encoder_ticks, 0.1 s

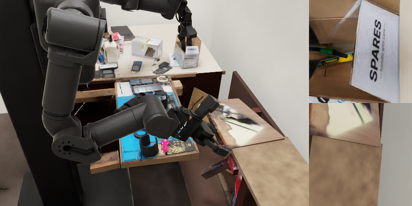R joints 14 -9 -1 -126 -7 54 5, 470 -235 95, 79 11 -60, 14 -99 1, 108. L joints -59 47 -60 -33 -29 -6 -60, 524 593 68, 14 19 -97, -98 -11 -16, 19. Camera 102 -937 836, 12 79 -60, 99 -15 0
2206,1945,2035,614,1972,2663,2101,108,1377,2579,1368,1673,1714,1977,1364,19

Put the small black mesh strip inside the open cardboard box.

2206,1945,2035,614,1972,2663,2101,108,1377,2582,1369,1667,1715,1978,1361,19
